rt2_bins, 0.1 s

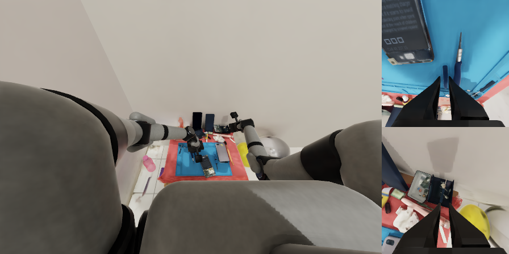R 657 -255 68, 62 15 -77, 25 -97 1, 17. L 477 34 17, 14 3 -99, -18 98 0, 17. Base. Camera 64 61 674, 71 0 -71, 0 -100 0

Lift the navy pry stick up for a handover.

0 128 128 128 128 128 128 207 128 128 128 128 128 128 228 128 128 128
